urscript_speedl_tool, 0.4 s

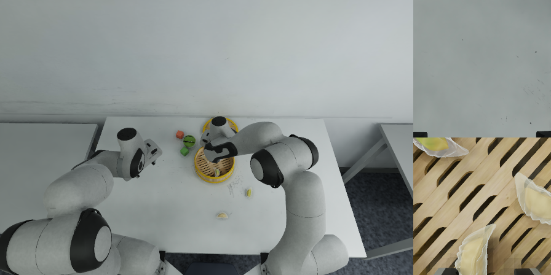R 38 1136 673, -1 100 0, -91 0 42, 38. L -301 973 493, 0 100 0, 71 0 71, 78. Camera 1185, -2 83 56, 100 2 0

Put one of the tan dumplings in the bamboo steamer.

speedl(in_tool([0.000, -0.001, -0.001, 0.00, 0.00, 0.00]), a=5) # right
rq_move(131) # right
speedl(in_tool([0.000, 0.000, 0.000, 0.00, 0.00, 0.00]), a=5) # left
rq_move(0) # left
